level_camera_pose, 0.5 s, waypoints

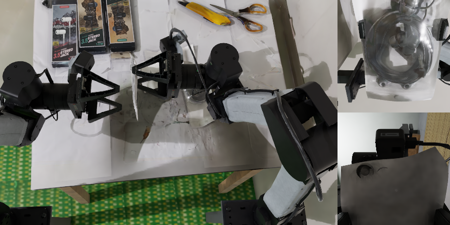R -11 670 299, -100 1 -3, 1 100 -2, 68. L -63 677 250, 100 2 0, 1 -100 5, 98. Camera 849, 8 95 31, 100 -8 0
R497668325400501497501600498068 L484669312600502500501400505098

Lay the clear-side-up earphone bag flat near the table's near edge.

R497667325400501497501600498063 L491668315600501503501400501098
